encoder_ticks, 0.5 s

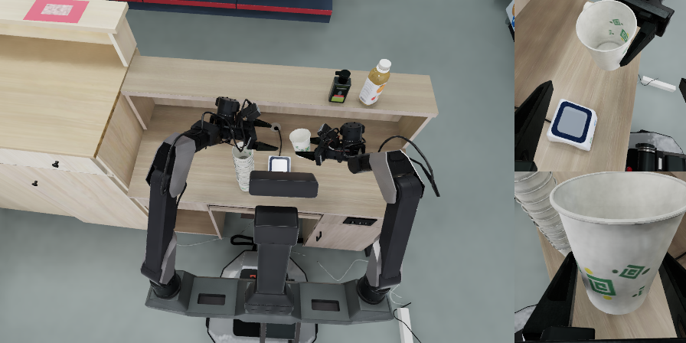R joints 15 108 -59 -27 47 -25, 421 -111 263, 35 87 -35, 90 -42 -13, 58. L joints -26 115 -97 12 -49 26, 415 5 332, 9 -93 -35, -96 -18 23, 102. Camera -142 45 1158, 46 0 -89, 2 -100 1
2219,3275,1382,1739,2587,1765,58,1756,3358,940,2182,1489,2344,102

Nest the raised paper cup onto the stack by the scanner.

2238,3270,1397,1684,2593,1799,48,1740,3416,859,2190,1460,2326,102
